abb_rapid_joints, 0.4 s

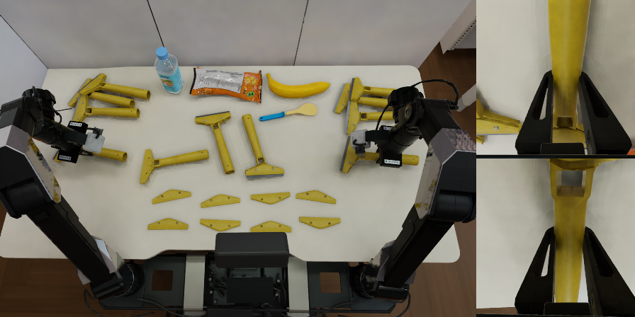R joints -7 118 -87 61 0 -89, 322 -363 29, 1 0 -100, 99 -12 1, 24. L joints 23 124 -97 63 -12 125, 343 437 33, 11 -20 -97, -97 20 -15, 23. Camera -3 2 857, 36 2 -93, 1 -100 -2
T_ROB_R: MoveAbsJ [-7.5,117.8,-87.2,60.5,-0.3,-88.7], vmax, fine, tool0;
T_ROB_R: g_MoveTo 23.9;
T_ROB_L: MoveAbsJ [22.5,124.3,-96.6,62.7,-12.2,124.8], vmax, fine, tool0;
T_ROB_L: g_MoveTo 23.3;

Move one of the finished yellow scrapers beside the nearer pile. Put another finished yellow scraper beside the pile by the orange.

T_ROB_R: MoveAbsJ [-7.5,118.2,-84.3,57.5,0.0,-88.6], vmax, fine, tool0;
T_ROB_R: g_MoveTo 51.7;
T_ROB_L: MoveAbsJ [23.0,124.9,-93.7,59.3,-12.2,124.9], vmax, fine, tool0;
T_ROB_L: g_MoveTo 51.6;
